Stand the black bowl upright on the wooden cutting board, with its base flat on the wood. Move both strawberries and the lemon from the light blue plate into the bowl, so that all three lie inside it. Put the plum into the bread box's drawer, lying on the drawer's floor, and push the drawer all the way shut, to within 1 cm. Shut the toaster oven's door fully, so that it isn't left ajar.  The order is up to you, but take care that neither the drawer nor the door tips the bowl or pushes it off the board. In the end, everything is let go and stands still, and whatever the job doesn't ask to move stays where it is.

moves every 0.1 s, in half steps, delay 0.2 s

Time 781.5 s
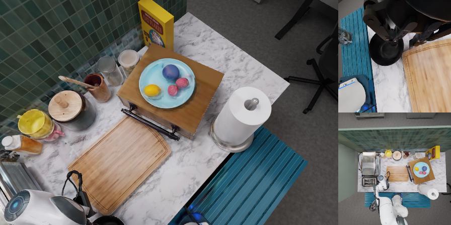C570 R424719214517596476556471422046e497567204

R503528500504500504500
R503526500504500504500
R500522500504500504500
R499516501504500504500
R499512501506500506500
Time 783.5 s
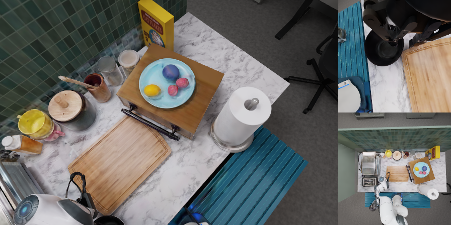C570 R425724214515597479556475421046e496567205

hold
R500500500499500499460
R500500500499500499460
R500500500499500499460
R500500500499500499467
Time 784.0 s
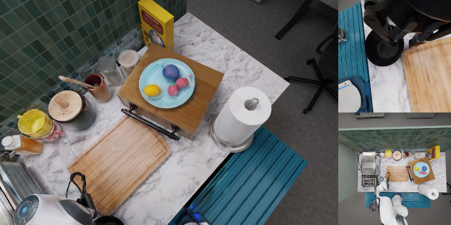C570 R425724214514597479556475421038e496567205

R500500500499500499476
R501500499499500499486
R501500499499500499493
R500500500499500499493
R501488501499500499493
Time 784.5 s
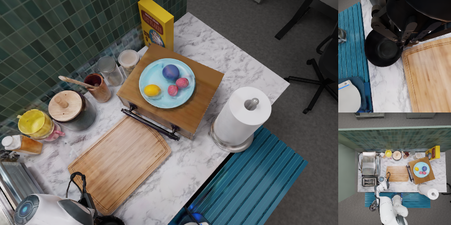C570 R425724214514597479556475421008e496567205

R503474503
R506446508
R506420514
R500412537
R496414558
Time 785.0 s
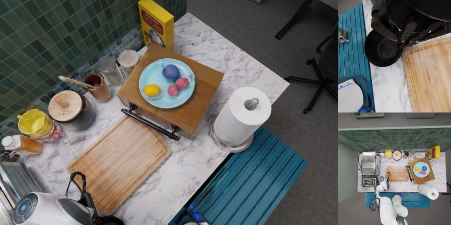C570 R426722214516596477556472422008e497567204

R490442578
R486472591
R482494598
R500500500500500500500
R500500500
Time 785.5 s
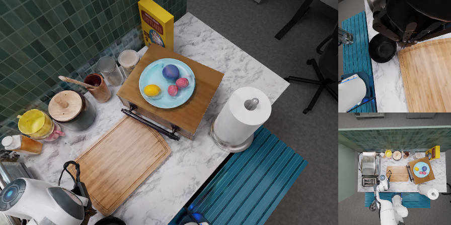C570 R424709224513597478556474421000e503565200

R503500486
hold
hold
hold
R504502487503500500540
